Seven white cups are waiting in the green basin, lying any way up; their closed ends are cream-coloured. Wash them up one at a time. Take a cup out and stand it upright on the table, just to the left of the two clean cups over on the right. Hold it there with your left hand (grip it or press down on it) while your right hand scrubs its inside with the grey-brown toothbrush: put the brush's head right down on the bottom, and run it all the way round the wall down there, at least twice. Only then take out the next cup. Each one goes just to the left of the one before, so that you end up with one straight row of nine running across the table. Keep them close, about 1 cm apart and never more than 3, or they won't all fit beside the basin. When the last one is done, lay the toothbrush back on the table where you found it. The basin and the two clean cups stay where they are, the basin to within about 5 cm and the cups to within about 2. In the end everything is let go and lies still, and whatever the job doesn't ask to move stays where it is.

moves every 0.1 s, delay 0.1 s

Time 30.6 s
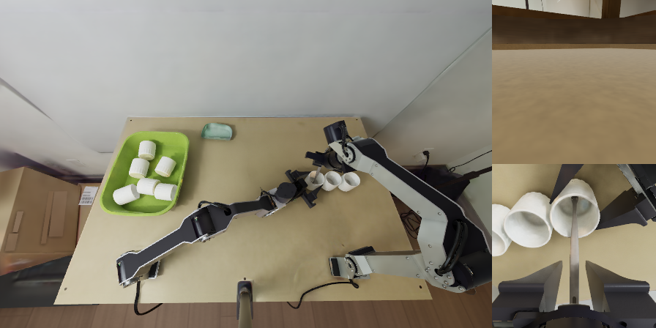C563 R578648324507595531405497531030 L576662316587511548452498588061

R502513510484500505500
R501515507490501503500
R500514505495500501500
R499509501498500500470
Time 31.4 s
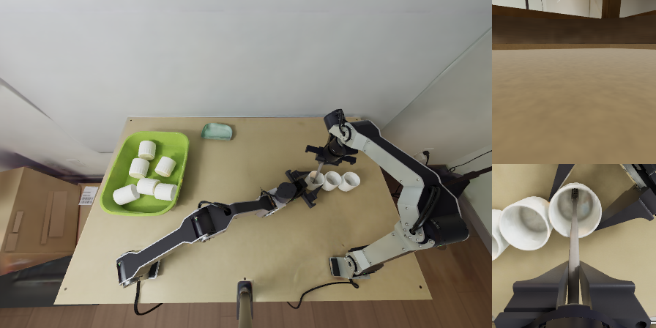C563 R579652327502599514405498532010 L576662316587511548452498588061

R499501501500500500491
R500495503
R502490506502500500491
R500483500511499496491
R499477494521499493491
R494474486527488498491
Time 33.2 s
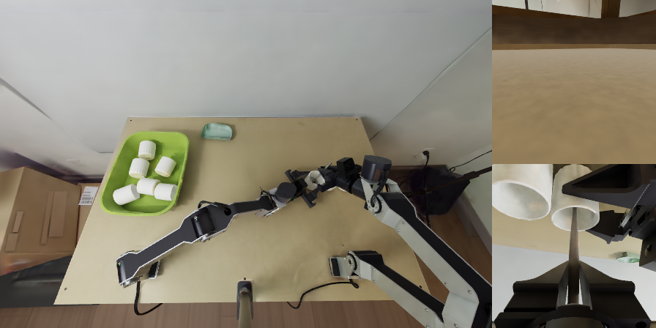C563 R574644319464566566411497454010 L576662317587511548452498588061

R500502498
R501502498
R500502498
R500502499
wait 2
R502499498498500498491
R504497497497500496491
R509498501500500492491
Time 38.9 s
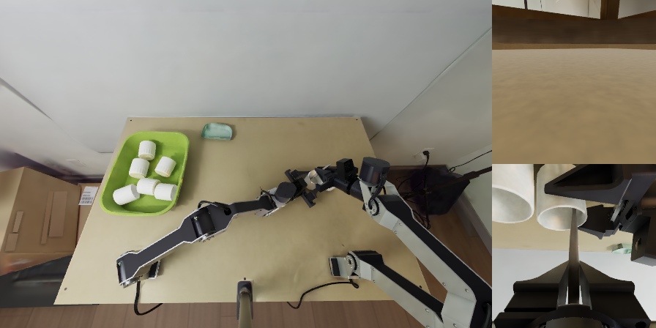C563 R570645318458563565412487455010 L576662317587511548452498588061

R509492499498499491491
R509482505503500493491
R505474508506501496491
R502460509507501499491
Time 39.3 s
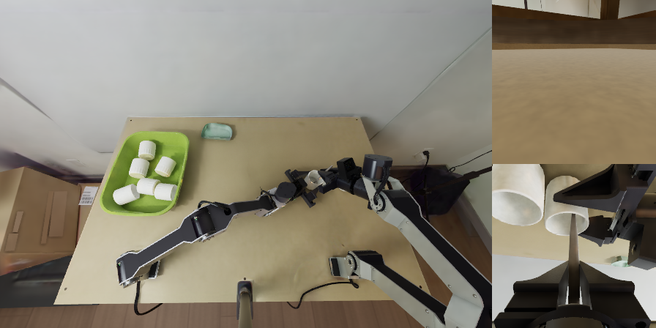C563 R573643316462570561412493454010 L576662317587511548452498588061

R501452507506500499491
R500453506505500500491
R500457505504500500491
R500470503 L500498500500500500514
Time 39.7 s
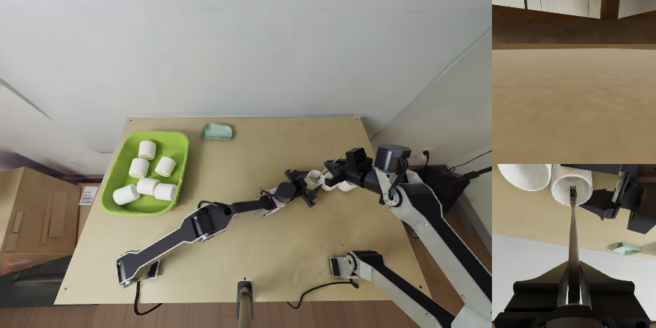C563 R573628317463568564411496454010 L576662317587511548452498588061

R500478503 L500497500500500500512
R500488502 L500497500500500500510
R500493503 L500497500
R500495502
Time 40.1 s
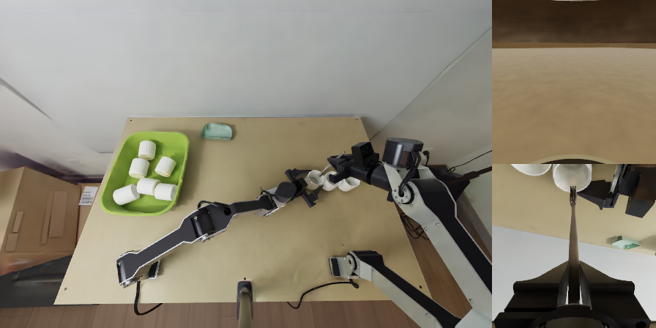C563 R573624317463567564411496454010 L576661317587511548452498588071

R501495502
R501495502
R500495502
R500497502
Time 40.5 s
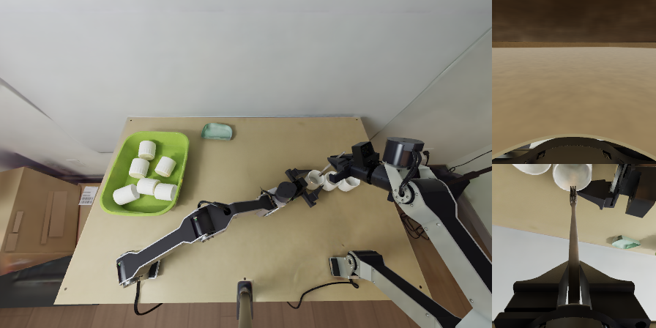C563 R573623318463567565411496454010 L576661317587511548452498588071

R500498501
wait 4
L495496497
L490492495
L482484491
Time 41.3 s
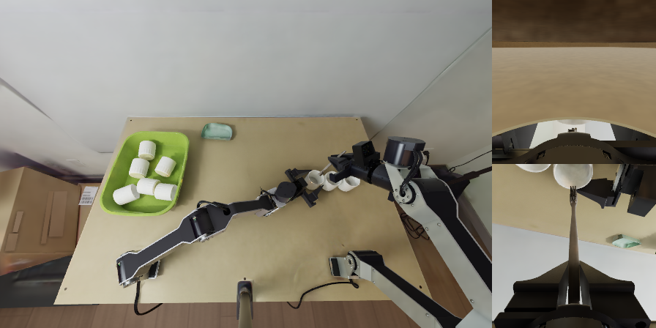C563 R573622318463567565411496454010 L574660316587511548452498588071

L476477488
L465477494499499503500
L457478500498497506500
L445481509496495509500
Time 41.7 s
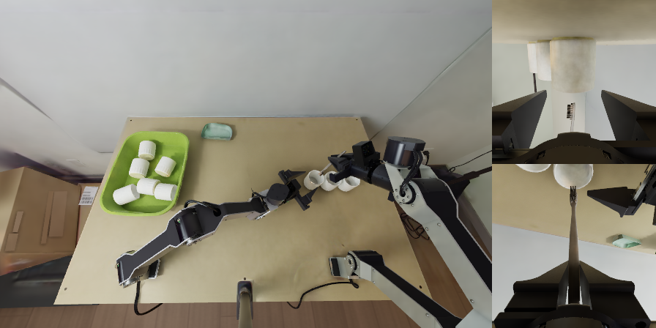C563 R573622318463567565411496454010 L565655313587514548452498588071

L437482515495493512500
L431483518493491513500
L429482518493491513500
L428483518492490513500
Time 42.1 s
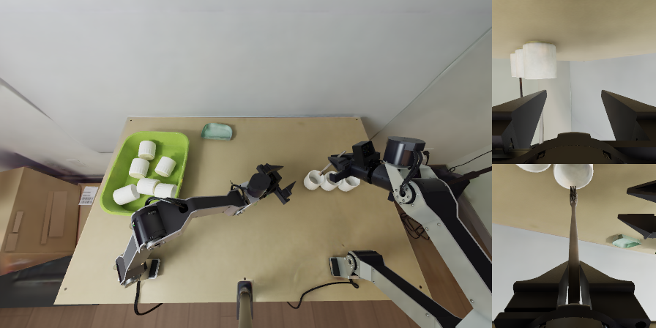C563 R573622318463567565411496454010 L542652318577534554444496583071

L427485519491489513500
L428487518491488512500
L428488519491488511500
L428490519490487511500
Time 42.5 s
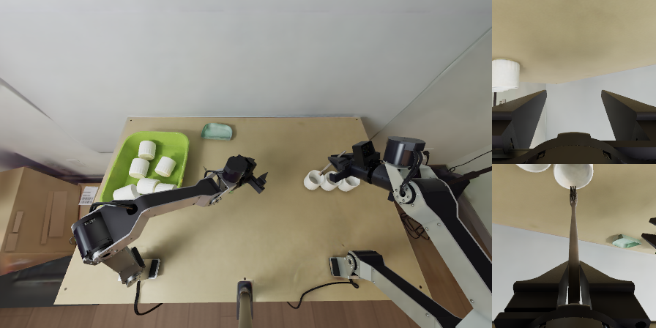C563 R573622318463567565411496454010 L515649325560555558433495574071

L428492519489486511500
L429493518488486510500
L429493519488485510500
L430492521488484509500
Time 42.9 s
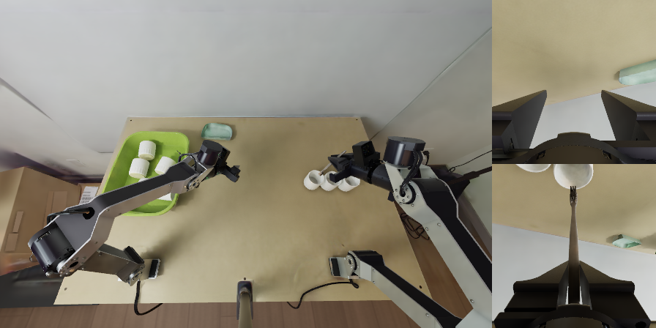C563 R573622318463567565411496454010 L487649331539574555422495562071

L430493521487483508500
L430496520486483507500
L430497520486482506500
L430499521485482505500
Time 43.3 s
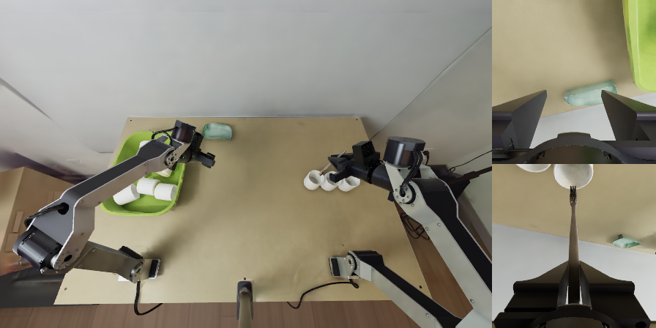C563 R573622318463567565411496454010 L460647337518586547410496543071

L430502520484482505500
L429503521483482504500
L430504521483482503500
L430506521483482501500
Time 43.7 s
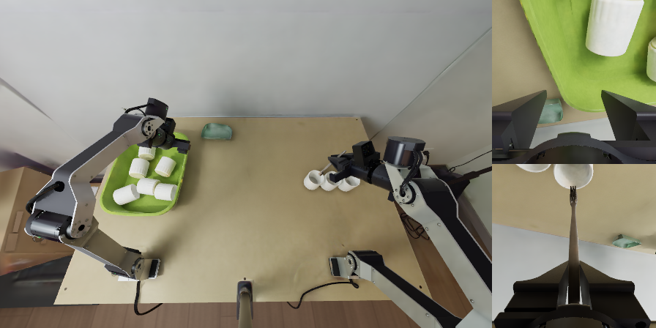C563 R573622318463567565411496454010 L433646344503596529402497521071

L430508521482482500500
L437510519483484499500
L443511519486486499500
L457515515489490498500
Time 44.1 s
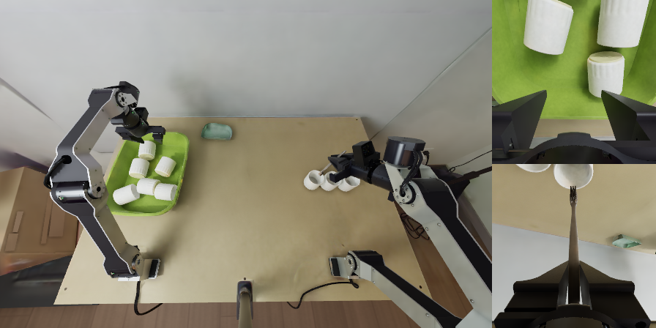C563 R573622318463567565411496454010 L408646350499600508400499499071

L467518513491493498500
L478518509493495498500
L485517507495497499500
L492512504
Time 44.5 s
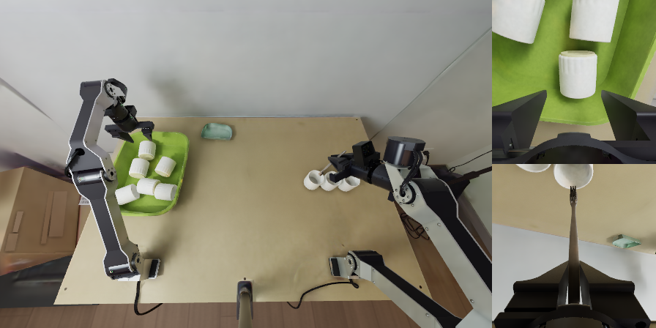C563 R573622318463567565411496454010 L396650353500600497401500490071

L496507502
L498503501
L498502500
L499502500
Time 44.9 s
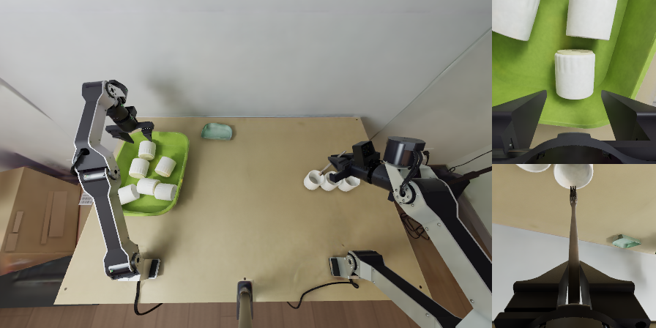C563 R573622318463567565411496454010 L395652354500600495401500489071

L499502500
hold
L499509500499500499500
L499516500497500499500
L500530497495500499500
L501540497495500499500
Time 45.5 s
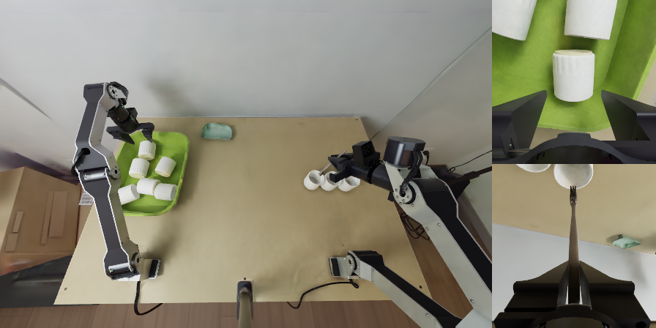C563 R573622318463567565411496454010 L395655354501600494401500489071

L501536495497500499500
L501526495
L501512496499500500460
L501501499500500500460
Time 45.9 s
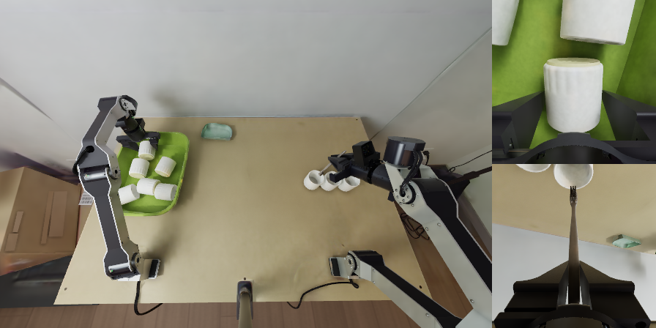C563 R573622318463567565411496454010 L395668353502599489401501489066

L500497501501500500460
L500497501501500500460
L500497501501500500460
L500490501
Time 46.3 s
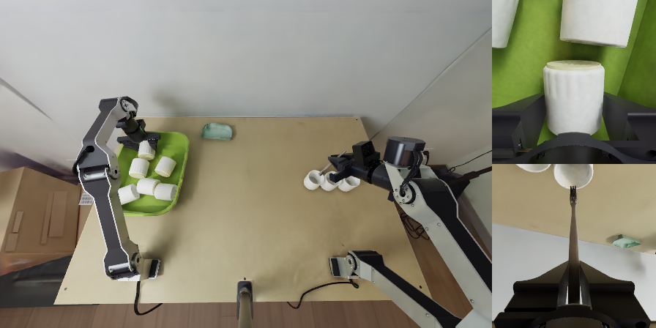C563 R573622318463567565411496454010 L395669353502599489401501489060

L500484500
L502468500502500500490
L504456501504501501490
L507452502507502501490
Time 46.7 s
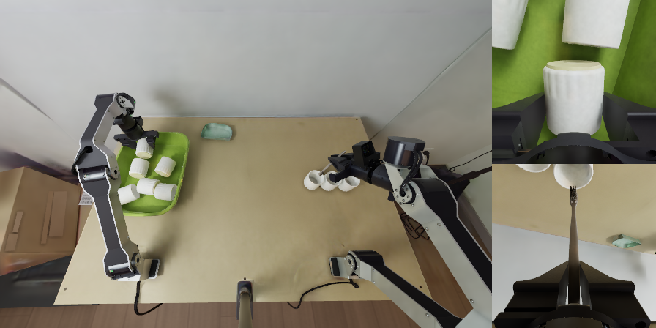C563 R573622318463567565411496454010 L395662352502599489401501489060

L510454501509502502490
L510467500507502501490
L508476499506502501490
L504490499
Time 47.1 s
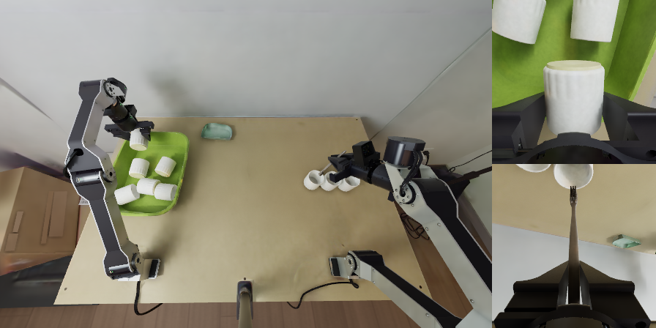C563 R573622318463567565411496454010 L397647353500600499400500492060

L502496499
hold
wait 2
L506494499501501500490
L511489498502502500490
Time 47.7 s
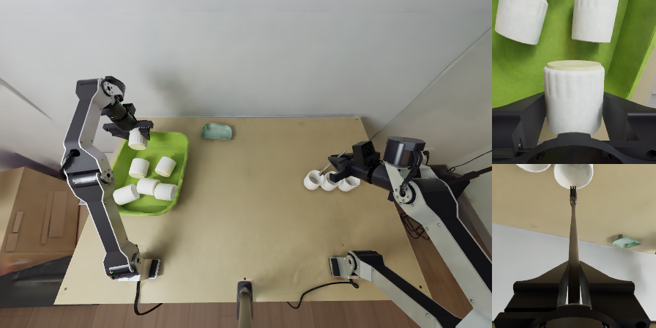C563 R573622318463567565411496454010 L398646352500600500400500492060

L520484496505504501490
L526482495507506501490
L543484489511510501490
L555486487515513500490
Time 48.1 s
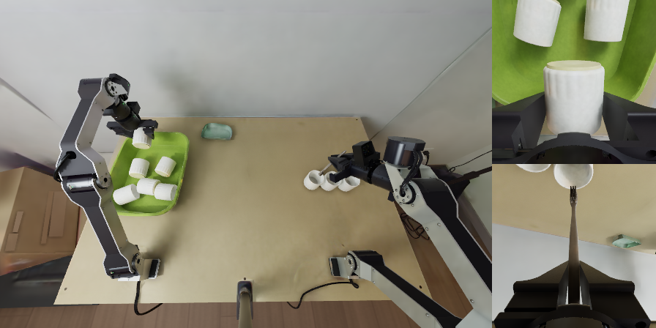C563 R573622318463567565411496454010 L406642351499600507400499499060

L568488480517516499490
L572489479518518498490
L574490477519519497490
L574492478519519496490
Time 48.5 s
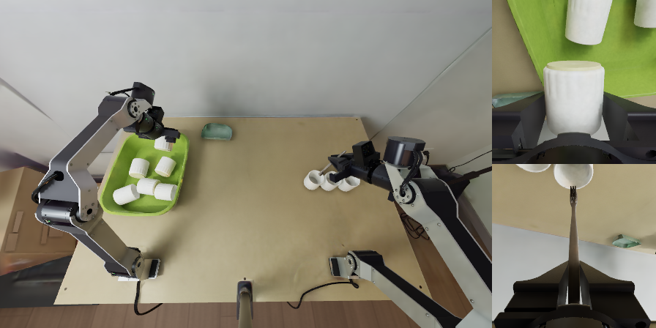C563 R573622318463567565411496454010 L431639346504596529402498521060

L574494478518519494490
L574495479518518493490
L573496479517518492490
L573497479516518491490
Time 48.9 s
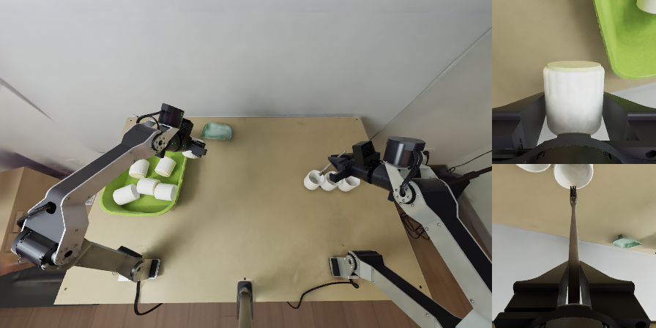C563 R573622318463567565411496454010 L460637339521585549411497545060

L573498480515517490490
L572500481515516490490
L572500482514516489490
L571503482512515488490
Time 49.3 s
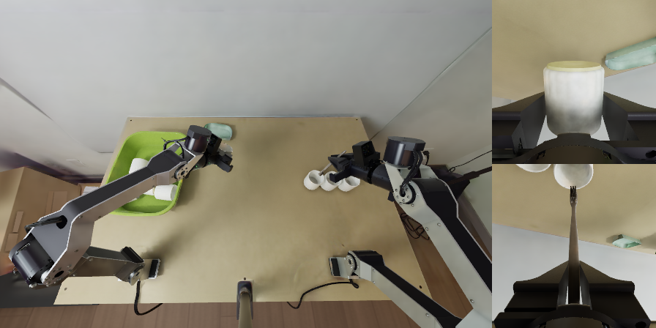C563 R573622318463567565411496454010 L488636332544569558423496564060

L570505483511514488490
L570508482510513488490
L569511482509512488490
L568512483509511487490
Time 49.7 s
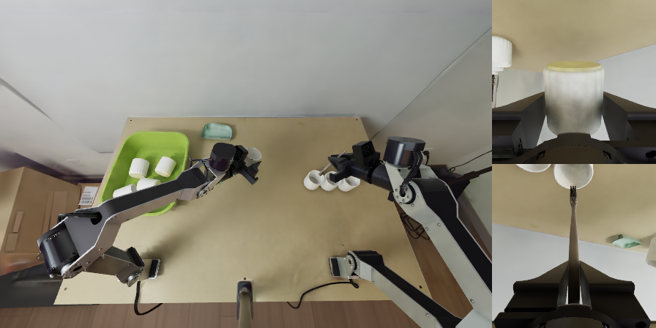C563 R573622318463567565411496454010 L515635326565549558435496576060

L567513485509510487490
L567514486508510487490
L564518487507509488490
L561520488506508488490
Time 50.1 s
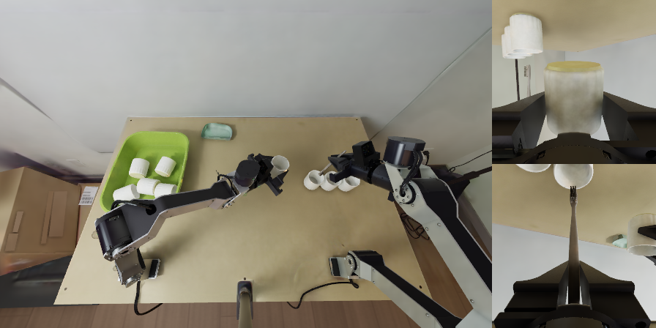C563 R573622318463567565411496454010 L540638320580528553446496584060

L549527491504506490490
L538533495503504492490
L523541500502502495490
L514547503501501497490
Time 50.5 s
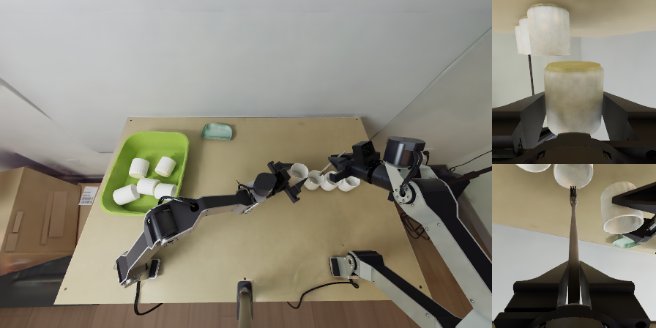C563 R573622318463567565411496454010 L557646317587514548452497588060

L508544504
L506538503500500499490
L504525502
L503517501
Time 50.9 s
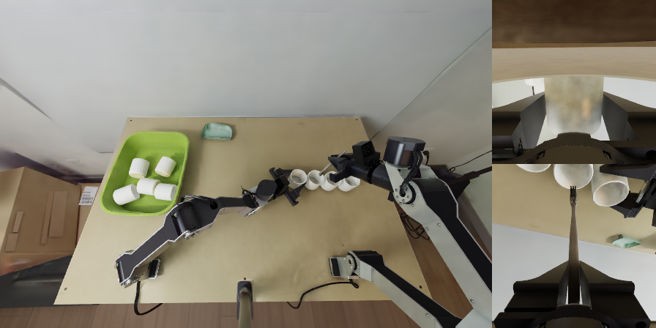C563 R573622318463567565411496454010 L559661318587512548452497588060

R493501500500499500491 L502508501
R485501500500497500491 L501504501
R467504500500494500491 L500502501
R456507500500492500491
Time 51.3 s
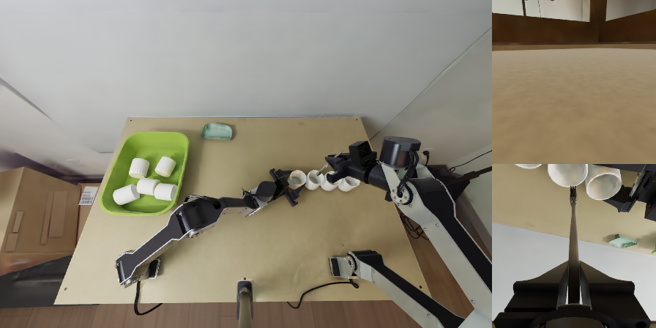C563 R569622318462566564413497452010 L560663318587511548452497588060

R460516499500492500491
R473524500499495500491
R488539499
R496548499
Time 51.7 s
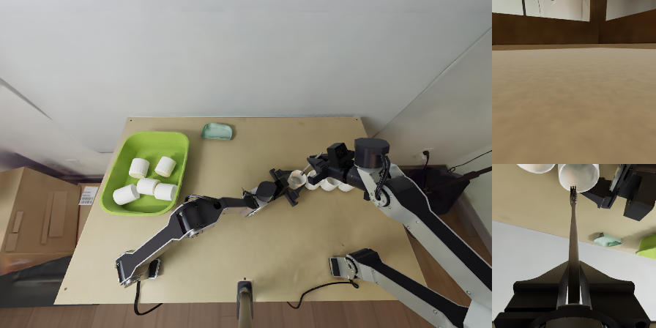C563 R556626319456564563417497444010 L560663318587511548452497588060

R501547497
R501541497
R501529498
R501521498
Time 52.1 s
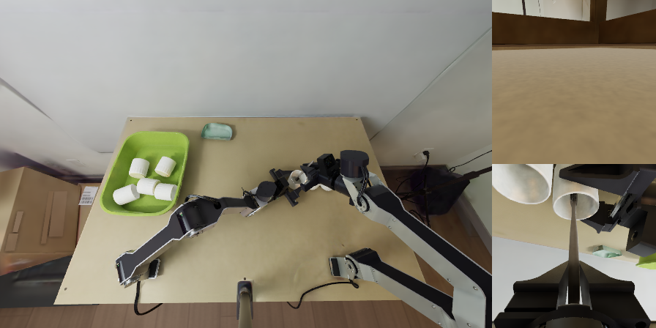C563 R556640319456565562417497444010 L560663318587510548452497588060

R501512499
R501506499
R500503499
R500503499
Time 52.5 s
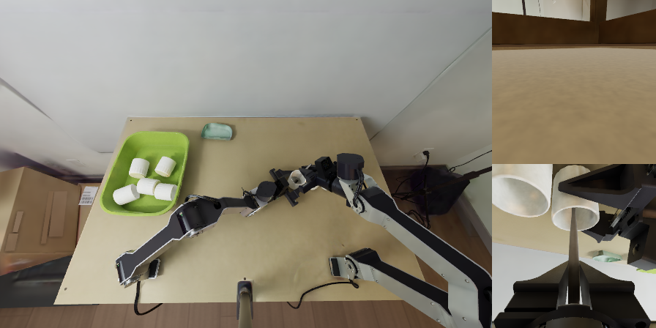C563 R556644318456566561417497444010 L560663318587510548452497588060

R500503499
R500503499
R500502499
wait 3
R503499500499500498491
R505497501498500495491
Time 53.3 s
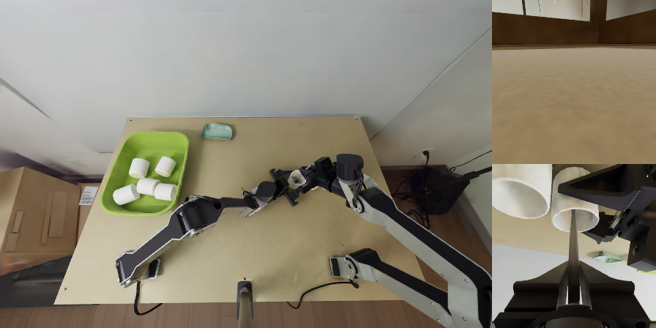C563 R556644318456566561417497444010 L560663318587510548452497588060

R509498504502501492491
R511499508507500490491
R502498510509499497491
R494497510509499505491
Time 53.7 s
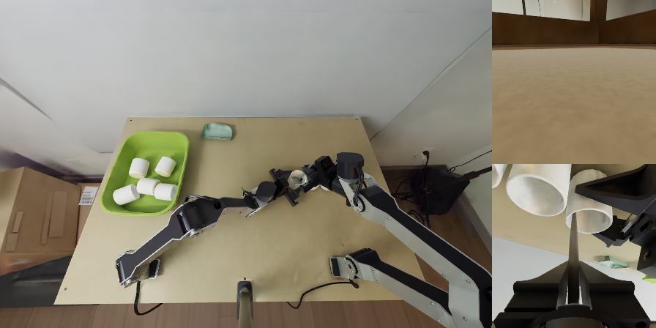C563 R558644320463567564417507445010 L560663318587510548452497588060

R490498508507499509491
R489498504504499511491
R489499499499499511491
R489500495495500511491
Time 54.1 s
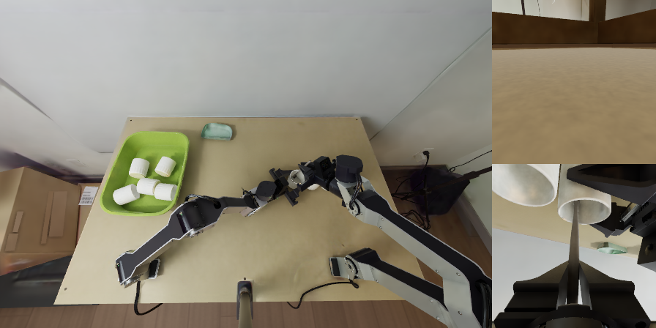C563 R555643322455557568417501445010 L560663319587510548452497587060

R492500491492499507491
R494500488490498505491
R498500487488498501491
R502500486488498497491
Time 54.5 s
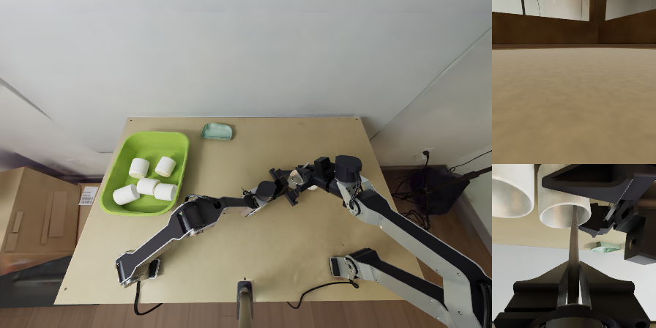C563 R553644319450561562417488446010 L560663319587510548452497587060

R506500488490498493491
R510499491493498491491
R512499496497499489491
R513499501501500488491
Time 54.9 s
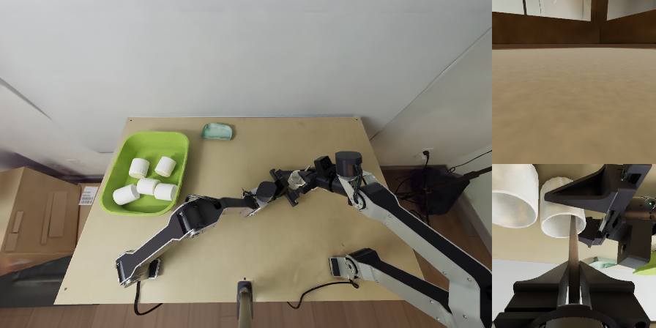C563 R555645315455572553417489445010 L560663318587510548452497588060

R512498506506500490491
R509498509509499492491
R505497511511499496491
R501497512512499500491
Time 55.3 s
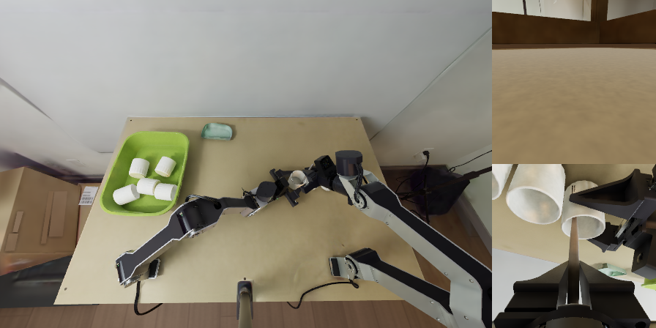C563 R559645318465573559417504445010 L560663318587510548452497588060

R496497512512499504491
R493497510511499507491
R490497507507499510491
R489497504504499511491
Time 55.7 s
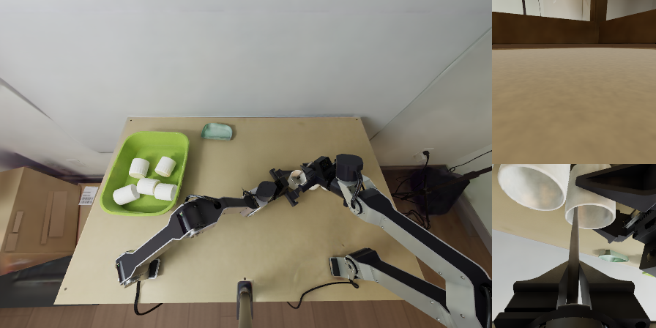C563 R557644322460561568417506445010 L560663318587510548452497588060

R488498499499499511491
R489499495495499510491
R491500491492499507491
R494500488489499505491
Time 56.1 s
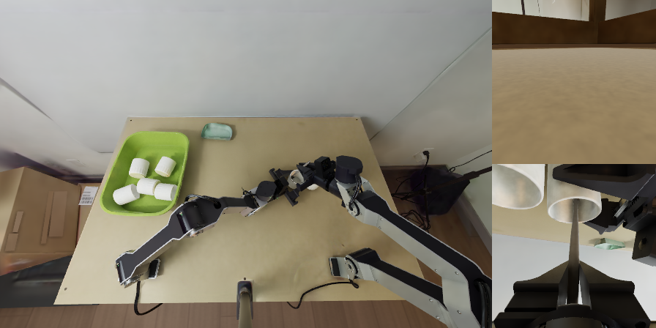C563 R553644321452557567416493445010 L560663319587510549452497587060

R498500486488498500491
R502500486488497497491
R506499489491498494491
R509499491493498491491
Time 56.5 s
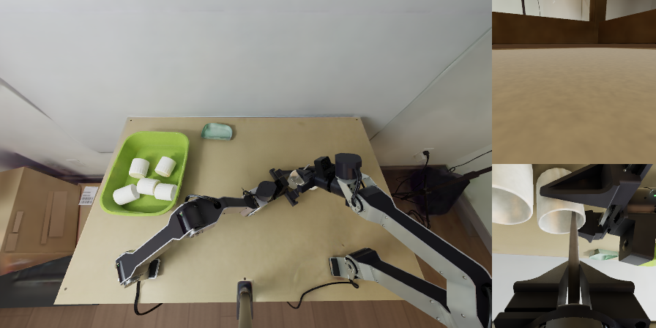C563 R553645317452567557417486446010 L560663318587510548452497588060

R512499496497499489491
R513499501501499488491
R511498506506500490491
R510498509508500492491
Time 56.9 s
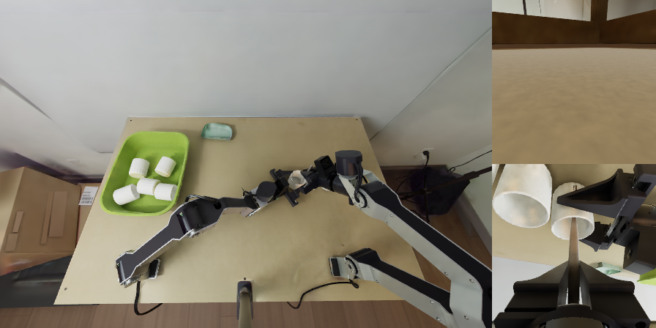C563 R558645316461574554416497445010 L560663318587510548452497588060

R505497511511499496491
R501497513512499500491
R496497512512499504491
R493497510511499507491
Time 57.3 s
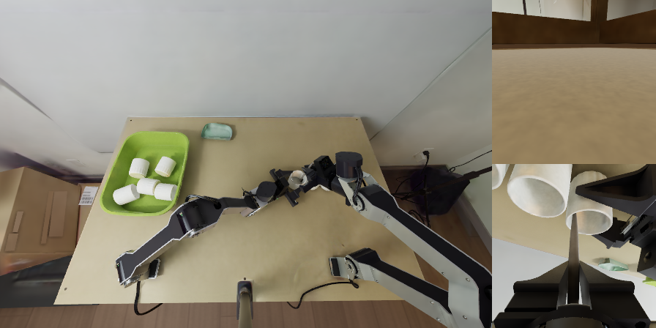C563 R559644320463568564417507445010 L560663318587510548452497588060

R491497507507499510491
R489498504504499511491
R489498499499499511491
R488499495495499510491
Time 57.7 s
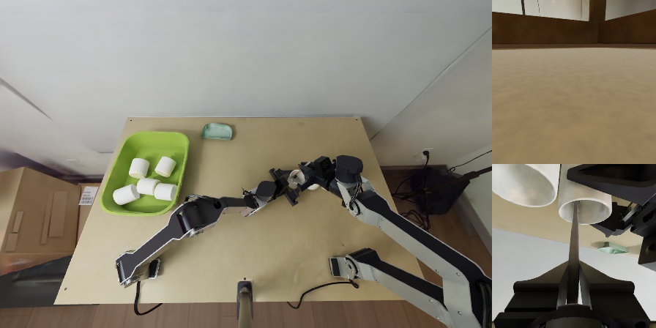C563 R555643322455557569416501445010 L560663319587510549451497587060

R491500491492499507491
R494500488490498505491
R499500487488498500491
R502500486488498497491
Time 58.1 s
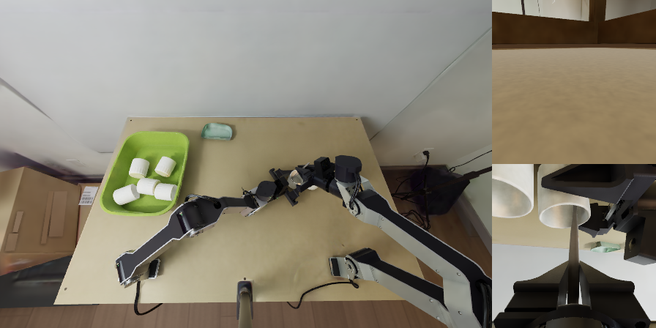C563 R552644319450561562417488445010 L560663319587510549451497587060

R507496493494499493491
R510492500501499490491
R508482505505500493491
R503474507506500498491
